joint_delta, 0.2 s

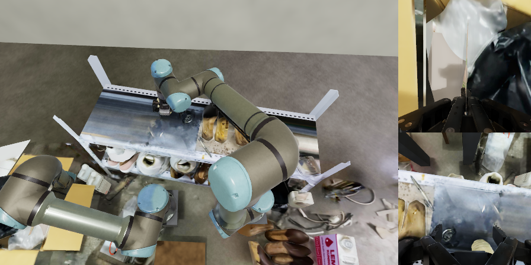R joints 120 -84 101 -108 -90 33, 388 161 739, 0 0 -100, 5 100 0, 88. L joints 165 -25 95 -184 -84 77, 28 943 312, 0 42 -91, 1 91 42, 3. Camera -174 44 1605, 48 -2 -88, -1 -100 2

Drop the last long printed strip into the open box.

L500500500500500500539
